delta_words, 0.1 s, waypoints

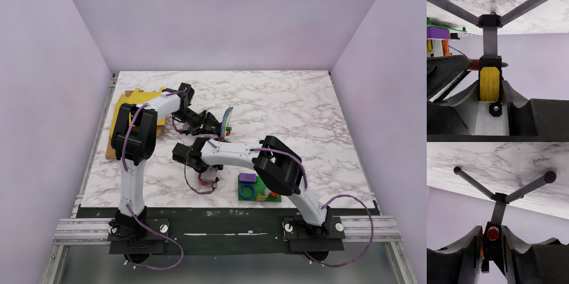R 30 771 418, 36 72 59, -93 26 26, 27. L 24 746 463, 77 61 -20, 27 -2 96, 26. Camera 848, 0 88 48, 100 0 0

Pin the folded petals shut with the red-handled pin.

R left 1 up 1 away 2 tipaway 0 close 1 L tipaway 0 close 26
